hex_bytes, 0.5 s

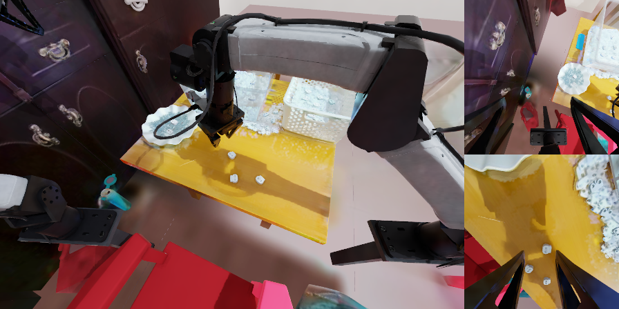R -43 356 314, -8 100 5, 76 3 65, 46. L -425 106 385, 1 87 50, 100 2 -5, 98. Camera 424, -3 81 59, 100 3 0

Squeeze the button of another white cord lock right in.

78283A8D27D6772843841800800800800800800000
